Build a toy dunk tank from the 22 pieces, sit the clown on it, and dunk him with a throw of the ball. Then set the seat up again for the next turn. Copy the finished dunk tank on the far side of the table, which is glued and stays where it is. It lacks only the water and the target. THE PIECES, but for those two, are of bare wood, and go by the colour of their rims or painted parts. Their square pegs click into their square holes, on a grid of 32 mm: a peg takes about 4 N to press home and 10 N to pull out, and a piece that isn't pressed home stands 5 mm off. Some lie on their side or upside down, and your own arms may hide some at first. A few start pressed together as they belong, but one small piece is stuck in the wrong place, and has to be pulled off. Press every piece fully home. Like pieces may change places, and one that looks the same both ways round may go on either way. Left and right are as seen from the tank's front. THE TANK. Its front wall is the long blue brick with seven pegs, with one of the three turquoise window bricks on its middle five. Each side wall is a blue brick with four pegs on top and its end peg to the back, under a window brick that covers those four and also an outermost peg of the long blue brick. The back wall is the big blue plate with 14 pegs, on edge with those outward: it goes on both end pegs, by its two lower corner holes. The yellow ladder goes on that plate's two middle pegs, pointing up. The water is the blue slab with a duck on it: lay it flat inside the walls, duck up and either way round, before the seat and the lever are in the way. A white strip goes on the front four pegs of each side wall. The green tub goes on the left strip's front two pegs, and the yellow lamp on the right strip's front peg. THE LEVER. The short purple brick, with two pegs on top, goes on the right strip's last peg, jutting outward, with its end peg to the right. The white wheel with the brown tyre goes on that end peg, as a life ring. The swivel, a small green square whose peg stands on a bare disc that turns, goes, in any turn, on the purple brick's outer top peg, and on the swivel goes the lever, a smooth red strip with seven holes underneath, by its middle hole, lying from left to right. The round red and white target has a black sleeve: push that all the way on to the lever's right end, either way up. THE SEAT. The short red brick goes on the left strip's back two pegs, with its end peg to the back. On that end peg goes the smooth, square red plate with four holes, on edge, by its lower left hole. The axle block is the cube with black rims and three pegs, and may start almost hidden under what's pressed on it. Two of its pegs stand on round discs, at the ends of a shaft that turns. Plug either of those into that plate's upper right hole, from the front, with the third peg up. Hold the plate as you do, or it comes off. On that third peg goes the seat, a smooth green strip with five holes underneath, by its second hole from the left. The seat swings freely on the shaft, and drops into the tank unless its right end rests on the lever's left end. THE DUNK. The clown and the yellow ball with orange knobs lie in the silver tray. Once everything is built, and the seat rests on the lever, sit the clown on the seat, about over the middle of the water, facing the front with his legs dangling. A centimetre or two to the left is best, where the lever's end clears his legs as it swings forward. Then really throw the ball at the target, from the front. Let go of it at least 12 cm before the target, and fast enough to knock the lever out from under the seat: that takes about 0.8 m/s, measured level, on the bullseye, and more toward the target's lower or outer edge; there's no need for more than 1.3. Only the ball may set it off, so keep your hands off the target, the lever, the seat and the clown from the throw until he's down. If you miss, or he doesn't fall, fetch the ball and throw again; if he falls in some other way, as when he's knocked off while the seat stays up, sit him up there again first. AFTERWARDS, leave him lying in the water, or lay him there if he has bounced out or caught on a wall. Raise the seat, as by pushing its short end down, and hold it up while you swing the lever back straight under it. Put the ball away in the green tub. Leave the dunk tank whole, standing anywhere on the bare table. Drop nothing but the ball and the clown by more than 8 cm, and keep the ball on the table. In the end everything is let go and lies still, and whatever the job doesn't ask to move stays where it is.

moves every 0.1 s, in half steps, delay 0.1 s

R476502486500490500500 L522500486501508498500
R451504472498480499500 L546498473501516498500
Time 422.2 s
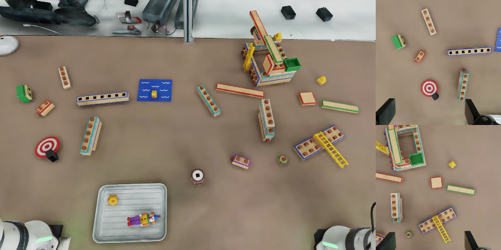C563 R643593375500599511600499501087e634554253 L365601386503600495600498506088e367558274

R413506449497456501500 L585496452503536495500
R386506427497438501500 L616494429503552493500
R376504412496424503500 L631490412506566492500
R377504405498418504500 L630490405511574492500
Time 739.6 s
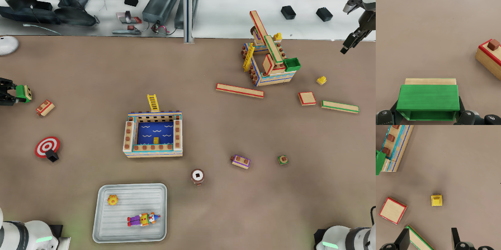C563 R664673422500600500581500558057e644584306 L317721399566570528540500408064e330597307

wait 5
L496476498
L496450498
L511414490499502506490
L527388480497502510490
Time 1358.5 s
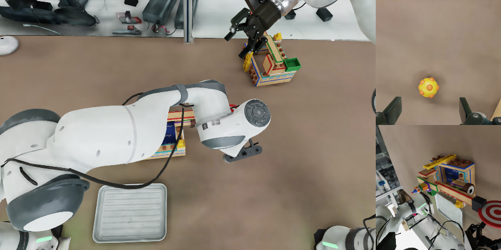C563 R537641388431554451564576493087e619590309 L538705337492597524404499471075e437600277

L506502514510504503500
L506504514510504503500
L505504513510504503500
L505504513510504503500
L506504512510504503500
L506504512510504503500
L506504512510504503500
L506504512510504503500
L506504512510504503500
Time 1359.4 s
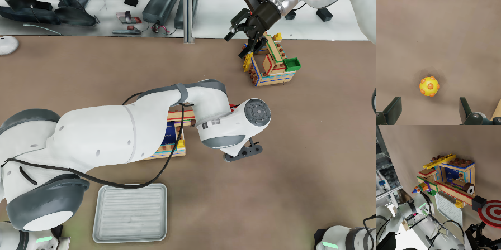C563 R537642388431553451564576493087e619590309 L538705337493597524404500472075e437600278

L506504510510504503500
L508504506506502501500
L508504502
L508502502
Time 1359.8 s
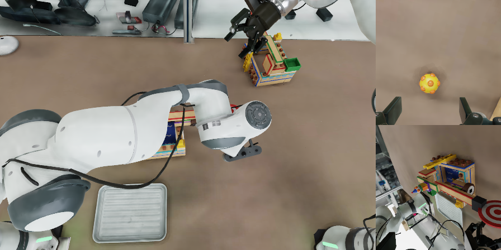C563 R537642388431553451564576493087e619590309 L538705338492596527404499474075e437601277

L507500503
L505500503
L505500503
L505502503
L505502503
L505502503
L505500503
L505500503
L505500503
L504500500
L504500500
L504502502
L504502502
L504500502
L504500502
L504500502
L504520506
L504540511
L506558516
L507566519
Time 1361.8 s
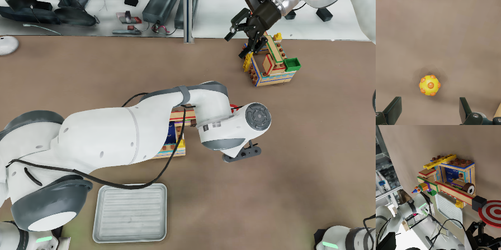C563 R537641388431553451564576493087e619589309 L538708339492596527403499474075e438603278

L507560519
L507550517
L507536517
L506526516
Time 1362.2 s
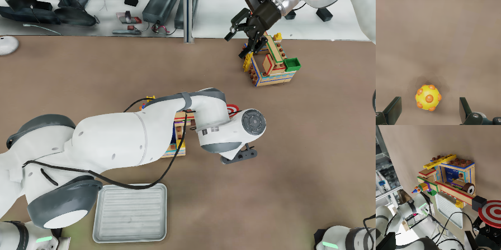C563 R537641388431553451564576493087e619589309 L538717340491596527403498474075e440608279

L504520515
L505514513
L503514512
L503514512
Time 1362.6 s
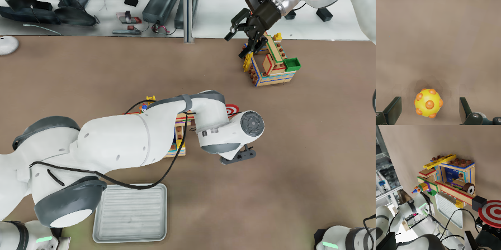C563 R537641388431553451564576493087e619589309 L538720341491596527403498474075e440611279

L503516512
L503516512
L504512511
L504506511
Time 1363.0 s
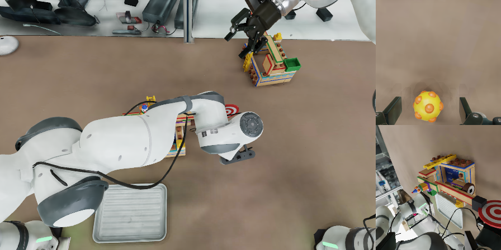C563 R537641388431553451564576493087e619589309 L538723342491596528403498474075e441612280

L503502508
L503500508
L501500507
L502500505
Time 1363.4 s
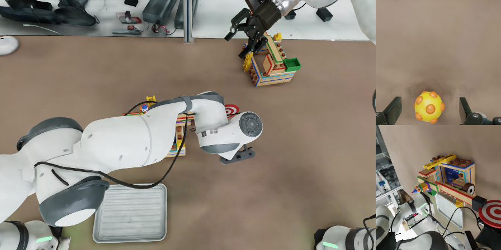C563 R537641388431553451564576493087e619589309 L538723342491596528403499474075e441613280

L501502503
L501502503
hold
hold
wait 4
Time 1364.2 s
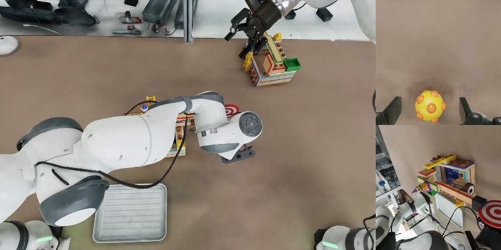C563 R537641388431553451564576493087e619589309 L538723343492596528404500474075e441613280

hold
hold
hold
L501500498500500500460
L501500498500500500460
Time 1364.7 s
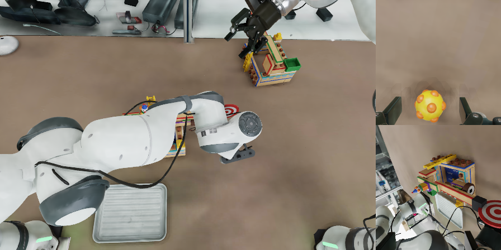C563 R537641388431553451564576493087e619589309 L538723343492596528404500473075e441613280

L501500498500500500460
L501500498500500500460
L501500498500500500460
L499500497500500500460
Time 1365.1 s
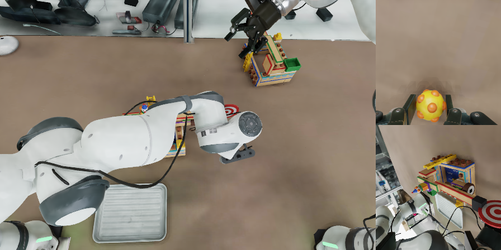C563 R537641388431553451564576493087e619589309 L538723343492596528404500473041e441613280

L499500497500500500460
L499500497500500500460
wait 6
L499472497
L499444497
L510406474
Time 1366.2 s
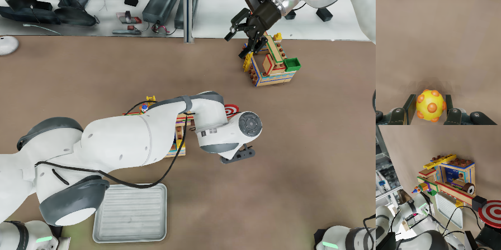C563 R537641388431553451564576493087e619589309 L538723343492596528404500473041e441612280

L518372449499504497490
L526356413497506496490
L528356387496508494490
L527364371497510492490
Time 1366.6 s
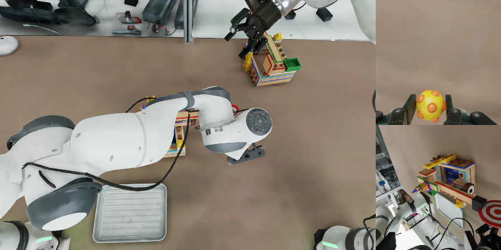C563 R537641388431553451564576493087e619589309 L545709337498596529403505476041e440606277

L522374366495512491490
L519378369496512489490
L519380374497512488490
L519386383497512488490
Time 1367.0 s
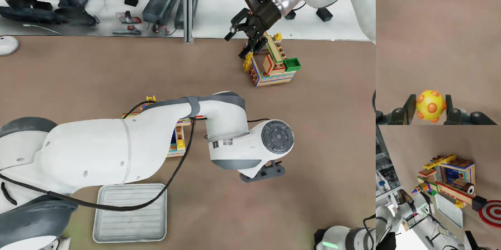C563 R537641388431553451564576493087e619589309 L554690317506596528402512482041e437595270

L521390388497512488490
L515406405497508492490
L512418419499506493490
L503438439
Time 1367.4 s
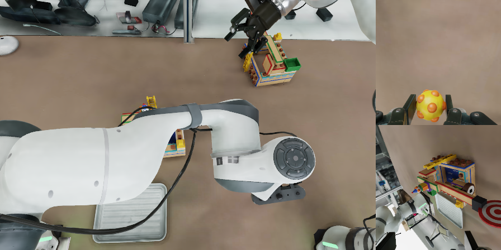C563 R537641388431553451564576493087e619589309 L561675301515595527403519488041e434587264

L495452455e484478492
L488466474e485482499
L486474491
L486478502
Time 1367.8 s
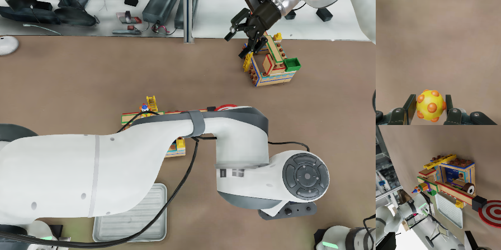C563 R537641388431553451564576493087e619589309 L563671293517595527403521489041e433585262

L485480508
L486480506
L487480505
L486480502
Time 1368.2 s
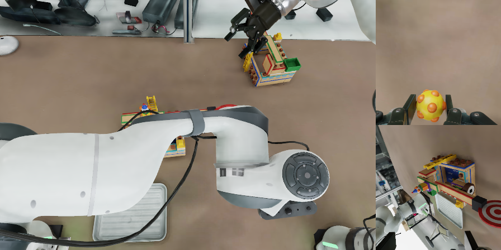C563 R537641388431553451564576493087e619589309 L562670293517595527403521489041e433585262

L486480502
L486480502
L488480503
L488480503
L488482501
L490484502
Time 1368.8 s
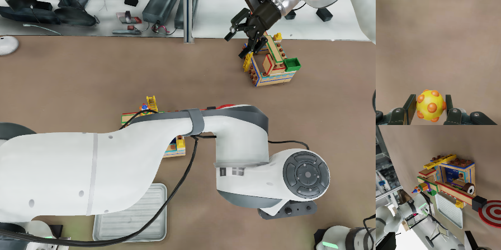C563 R537641388431553451564576493087e619589309 L562670293517595526403520489041e432585262

L490486502
L490488502
L490488502
L490488502
L490488502
L490488502
L493488501
L496490500
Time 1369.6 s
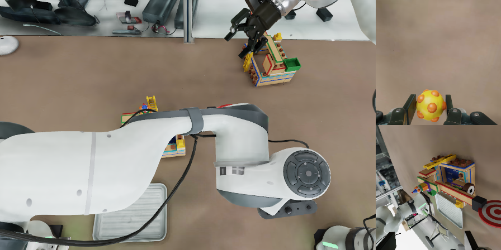C563 R537641388431553451564576493087e619589309 L561669293516595526403520488041e432584262

L496494500
hold
hold
hold
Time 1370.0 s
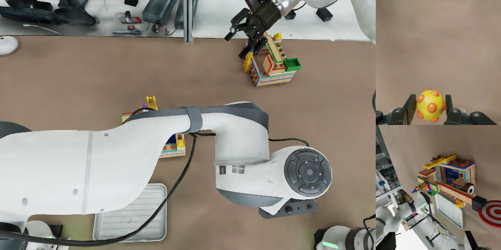C563 R537641388431554451564576493087e619589309 L561668294516595526403520488041e432584262

hold
L509524353519502502490
L519544207538502505490
L478420296547502505490
L437284452547502503490
L430300719514498498490
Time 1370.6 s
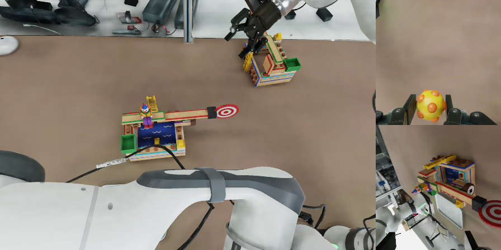C563 R537641388431554451564576493087e619589309 L560666264513590542402517494041e432583251

L432368913481494493490
L427520993469498496540e459500691
L428644991473500496540e498566708
L459658807481502498540
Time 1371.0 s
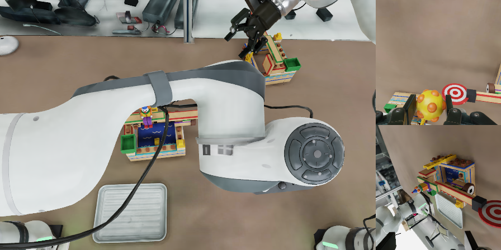C563 R537641388431554451564576493087e619589309 L548643320513589543402519492044e422575262

L505622622484504497540
L545564490488506497529
L558514444493506497517
L546494455495504496505
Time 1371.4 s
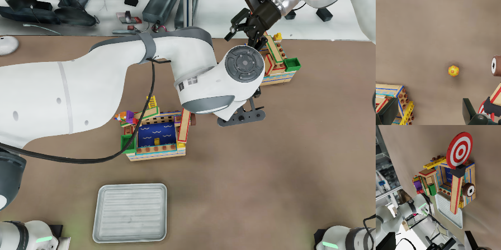C563 R537641388431554451564576493087e619589309 L541661351513592538402518491085e422581279

L527496480
L515504496495498497500
L511508501495496497500
L509510500495496497500
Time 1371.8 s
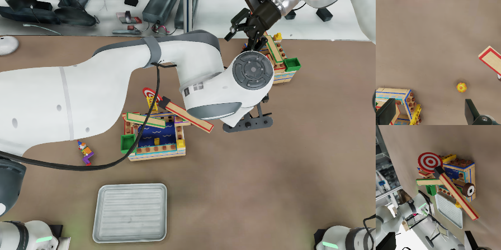C563 R537641388431554451564576493087e619589309 L544660347515591538402519493088e423581278

L509510500495496497500
L509510500495496497500
L509510500495496497500
L510510498495496497500
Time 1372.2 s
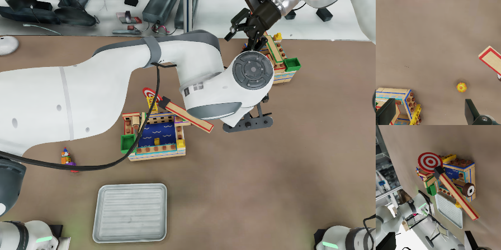C563 R537641388431554451564576493087e619589309 L544660347515591538402519493088e423581278

L511510501
L511508501
L511508501
L512508499
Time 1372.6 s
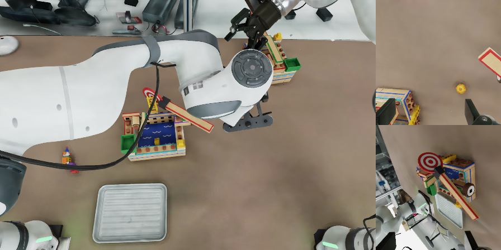C563 R537641388431554451564576493087e619589309 L544660347515592537402519492088e423581278

L512508499
L512508499
L512508499
L511508501
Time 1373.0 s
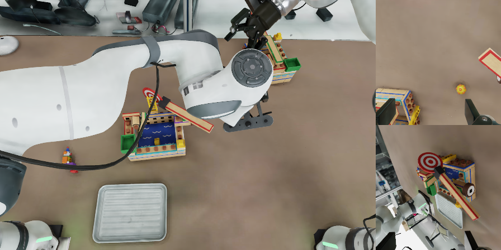C563 R537641388431554451564576493087e619589309 L544660346515592536402520491088e423582278

L511508501
L509506500
L504502500
hold
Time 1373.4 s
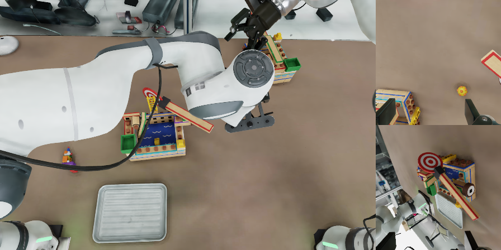C563 R537641388431554451564576493087e619589309 L546661346515592536402520491088e424583278

hold
hold
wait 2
L473504500498492499460
L450510503497484496460
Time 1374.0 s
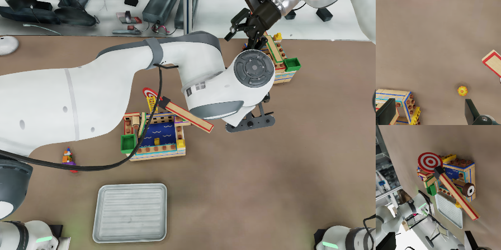C563 R537641388431554451564576493087e619589309 L546661347515592536402520491088e424583278

L407518504495466493460
L371522500493452488460
L347520495490438484460
L333518491489430481460
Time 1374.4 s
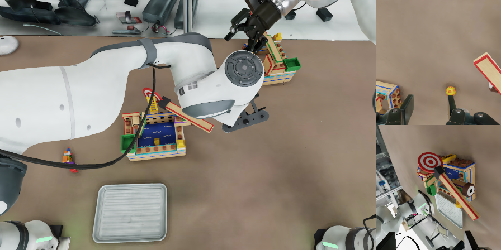C563 R537641388431554451564576493087e619589309 L538665350512593536407523472043e421580277

L333514486492426480461
L338516482492426480476
L347518477493426479491
L353520478493426479500
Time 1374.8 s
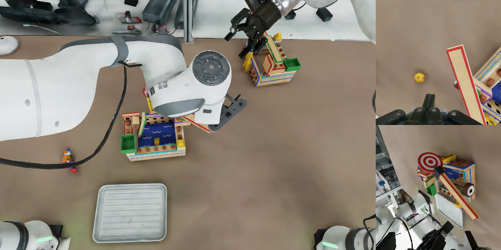C563 R537641388431554451564576493087e619589309 L517668352506593536427529438001e412571274

L356520477495424478500
L357520478495424478500
L353522478497426479500
L348522478499426479500
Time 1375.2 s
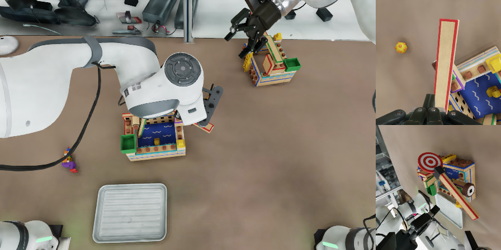C563 R537641388431554451564576493087e619589309 L499671353500594535462532413000e404565270

L347522477501432480500
L347522477502438481500
L365524475503454484500
L385528476503466488500
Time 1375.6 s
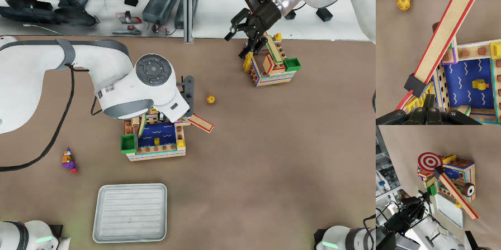C563 R537641388431554451564576493087e619589309 L480675354496594533500533405000e397561268

L420530477505482494500
L449534478504494495500
L470524479505500498500
L480514482505504498500
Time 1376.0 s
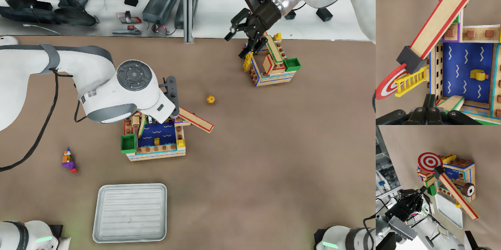C563 R537641388431554451564576493087e619589309 L470680353495595532512532406000e393559266

L483504485505504498500
L484502488505504498500
L484502488505504498500
L484502488505504498500
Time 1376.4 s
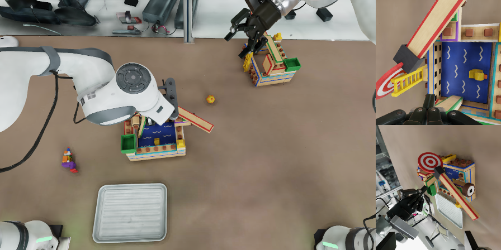C563 R537641388431554451564576493087e619589309 L469681353495595532513532406000e393559266

L482502487504504500500
L482502487504504500500
L482502487504504500500
L482502487504504500500
L482502487504504500500
L482502487504504500500
L485502486
L486498487
L490494489
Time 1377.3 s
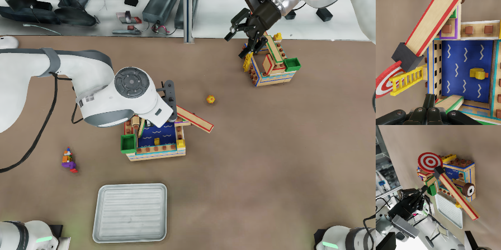C563 R537641388431554451564576493087e619589309 L468682352495594533512534407000e393559266

L495492493
L496492494
L498494495
L498496495
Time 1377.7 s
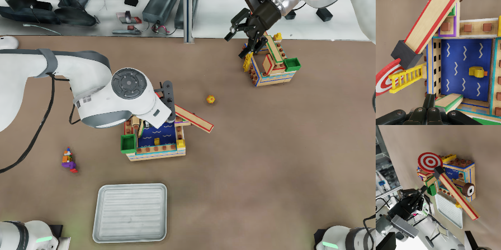C563 R537641388431554451564576493087e619589309 L467682352495594534512534407000e392558265

L498496495
L498496495
L498496495
L497496496
L497496496
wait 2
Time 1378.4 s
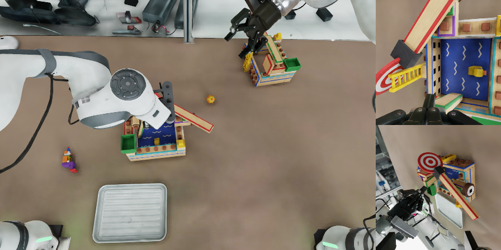C563 R537641388431554451564576493087e619589309 L467681351495594534511534407000e391558265

hold
hold
hold
R492476494502498501470 L502512501
R486450489504496500470 L502524501
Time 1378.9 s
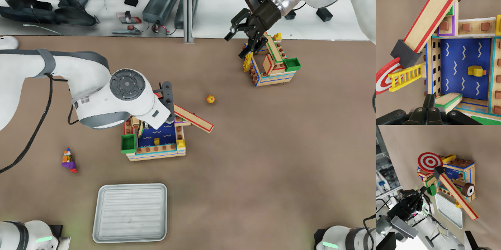C563 R537641388431554451564576493086e619589309 L467681351496594534511534407000e391558265

R477410478511492501472 L503536499
R469376467513490502489 L504544500
R456360452519484498500 L507550503
R446360441522480495500 L510554507
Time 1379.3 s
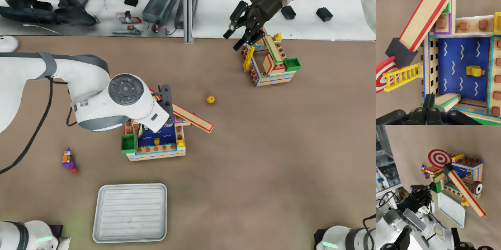C563 R534629385432556452563577501057e618586306 L467684350496594534511535407000e391558265

R425396422529474490500 L503536508
R405432407535470483500 L494520508
R398498402539464474500 L487502509
R398548407543458470500 L480490508
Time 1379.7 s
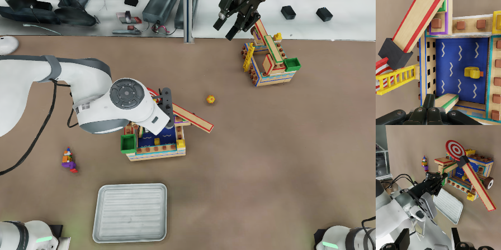C563 R523613373443568454567571523057e612580299 L467686349497594534511534407000e392559266

R419604428543454465500 L476482504
R441640447541452462500 L473476500
R461662466538454458500 L468474498
R473672478535454455500 L464474496
